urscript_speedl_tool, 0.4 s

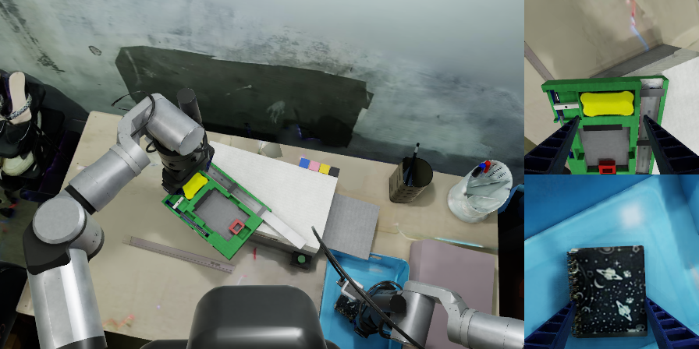R 277 1204 104, -20 97 15, 58 -1 82, 78. L -151 1039 390, 1 100 -1, 66 0 75, 79. Camera 1221, 1 93 36, 100 -2 0

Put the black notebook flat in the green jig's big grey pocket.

speedl(in_tool([0.043, 0.012, -0.085, 0.00, 0.00, 0.00]), a=5) # right
rq_move(165) # right
speedl(in_tool([0.002, 0.001, -0.004, 0.00, 0.01, 0.00]), a=5) # left
rq_move(59) # left
